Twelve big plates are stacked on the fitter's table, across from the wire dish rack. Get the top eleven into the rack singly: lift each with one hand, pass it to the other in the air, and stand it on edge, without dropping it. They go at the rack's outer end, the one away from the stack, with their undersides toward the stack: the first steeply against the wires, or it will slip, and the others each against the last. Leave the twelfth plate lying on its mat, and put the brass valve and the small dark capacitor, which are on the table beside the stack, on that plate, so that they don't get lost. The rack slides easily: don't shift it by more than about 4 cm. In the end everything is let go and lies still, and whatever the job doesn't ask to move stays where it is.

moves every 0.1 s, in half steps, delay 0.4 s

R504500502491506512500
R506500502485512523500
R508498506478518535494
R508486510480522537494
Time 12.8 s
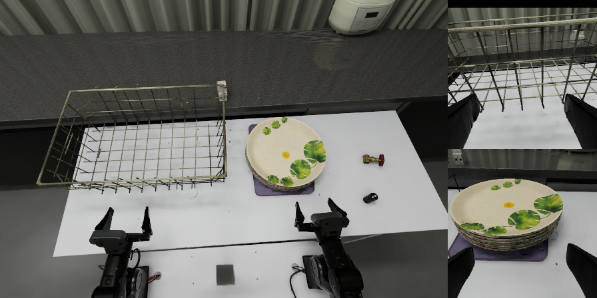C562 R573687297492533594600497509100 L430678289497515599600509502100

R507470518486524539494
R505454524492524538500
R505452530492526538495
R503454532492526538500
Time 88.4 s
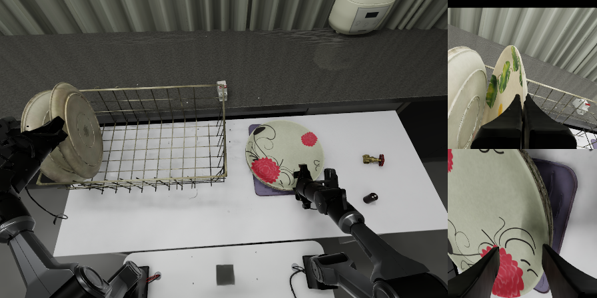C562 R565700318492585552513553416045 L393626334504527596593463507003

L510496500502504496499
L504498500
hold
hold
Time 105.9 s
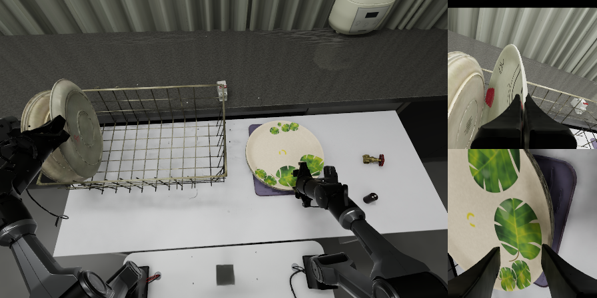C562 R564698319490586550512550414044 L396624333504526597594466505003

R513544477482494489500 L512510507503508480498
R511536478484496491500 L514504507503510482498
R507522486490496494500 L518498503503510486498
R504512490494498496500 L518496501502508490498
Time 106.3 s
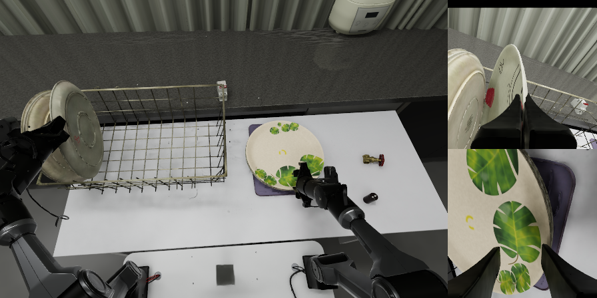C562 R565699319492587548512549414044 L396625333504526596593465506003

R502506492 L514494501502506494498
R500504494 L508496500
R500502496 L504498500
hold
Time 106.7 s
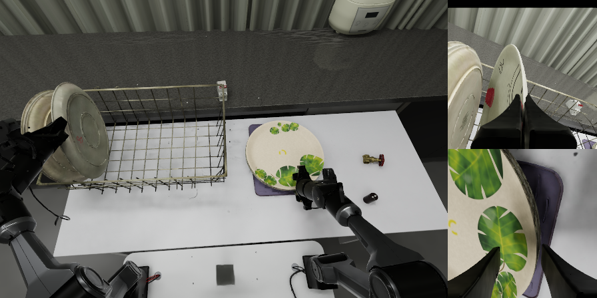C562 R566703317494590544516544412044 L396626333508525596591459503003

hold
hold
hold
R500518494496500500500 L474514503496508506498
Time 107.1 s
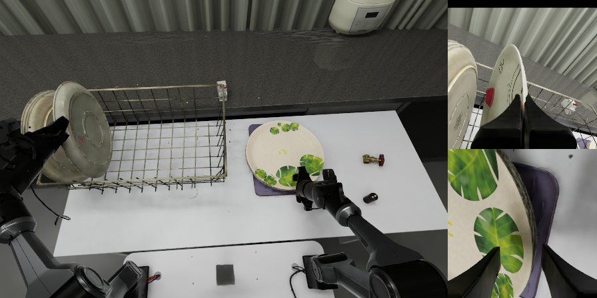C562 R566703316494590543516543411044 L397626333510525596590457502003

R501534488 L448528504491514512498
R500534490496500500500 L446526503491514514498
R498532502 L450526504492518510498
R497532512 L458526504492522508498
R498530510 L478528501494520506498
R500528502502500500500 L492530498496514506498
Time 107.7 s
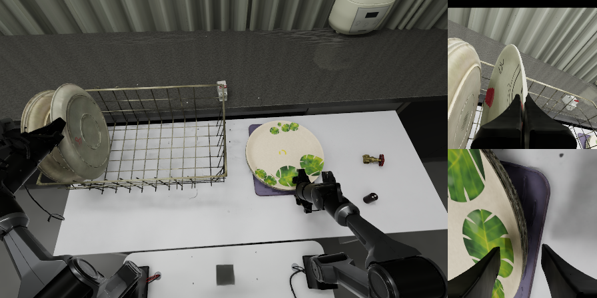C562 R567708314495592539516540410044 L390629334513528595591458500003

R503534476 L494518496500506506514
R508540454 L490510496500504506509
R509534440498500500500 L482510497500500504505
R511530426498500500500 L478510497498498502500
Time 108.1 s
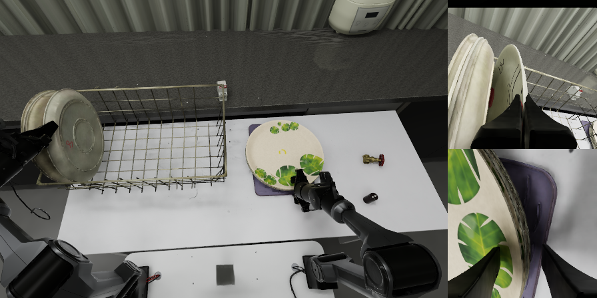C562 R566710317494590544515544412044 L384634335521532592591458494003

R514526417498500500500 L474506495498496504500
R514526413498500500500 L472502495
R514528423504500500493 L472498495498496506500
R511528436508500500493 L474496495496496506500
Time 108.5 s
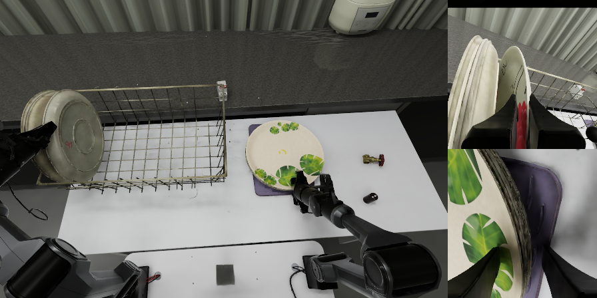C562 R566710316493584553514553417045 L382634335520531593591460494012

R508526452510500502481 L480494495496496506500
R508524462512500503484 L482494495494496506500
R503508478512500503477 L484480495494494506500
R500494490512500501483 L482466495494494508500
